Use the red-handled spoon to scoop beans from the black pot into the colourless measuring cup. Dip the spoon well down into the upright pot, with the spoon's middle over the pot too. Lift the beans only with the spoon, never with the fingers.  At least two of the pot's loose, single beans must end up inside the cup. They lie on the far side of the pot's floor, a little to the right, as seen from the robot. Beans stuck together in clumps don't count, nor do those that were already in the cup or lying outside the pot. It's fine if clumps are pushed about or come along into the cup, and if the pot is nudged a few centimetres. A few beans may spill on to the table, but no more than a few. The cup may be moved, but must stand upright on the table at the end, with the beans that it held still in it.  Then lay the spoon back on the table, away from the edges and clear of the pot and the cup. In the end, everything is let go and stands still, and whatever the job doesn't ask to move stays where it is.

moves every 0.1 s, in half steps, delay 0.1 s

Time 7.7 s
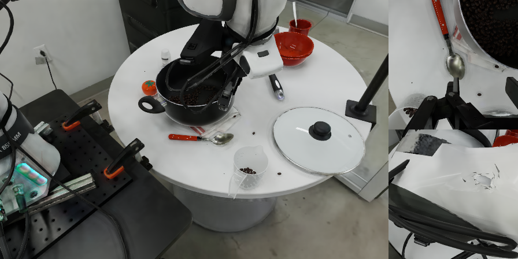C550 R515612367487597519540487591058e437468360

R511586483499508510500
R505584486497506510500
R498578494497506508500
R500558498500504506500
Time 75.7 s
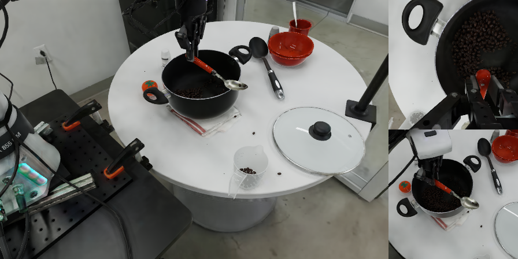C550 R494601398495599491547510588016e424458352

R491496393489498509490
R493498393489496511490
R492498405491496509490
R492500403489496511490
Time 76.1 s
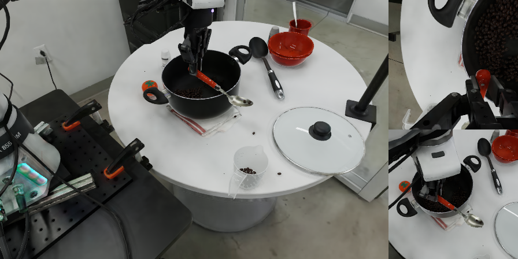C550 R496603384492599486548516586016e425457349

R492502401489494511490
R488500421491494509490
R489502419489492511490
R488504421489492513490
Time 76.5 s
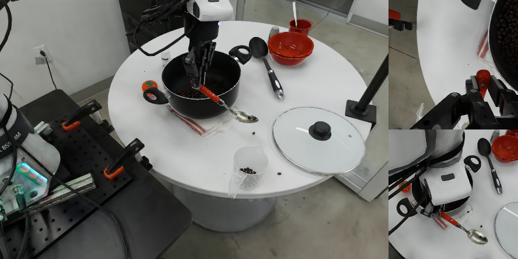C550 R497604373489598482547521586016e427457347

R489502435491492511490
R491504435489492511490
R491504437487490513490
R491504441487490513490
